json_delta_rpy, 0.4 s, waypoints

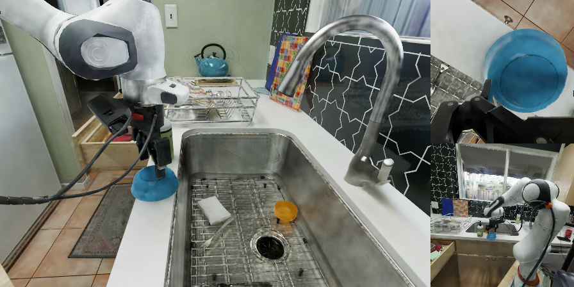R 443 -83 54, -2 2 -100, 28 96 1, 89. Camera 147 -477 369, 72 51 -46, 59 -81 2

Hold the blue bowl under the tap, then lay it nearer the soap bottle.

{"arm": {"position": {"x": 2.5, "y": -1.2, "z": -14.8}, "rotation": {"roll": -1.1, "pitch": -0.8, "yaw": 0.1}}}
